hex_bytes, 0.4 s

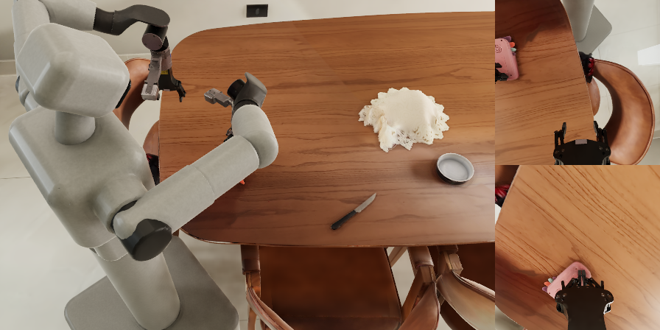R -44 1124 899, -13 99 10, 73 3 68, 2. L -262 1050 1051, 0 100 0, -99 0 11, 70. Camera 1162, 0 81 59, 100 0 0

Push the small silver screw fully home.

80E7FA8078027E9806FFF80080080080080080000C
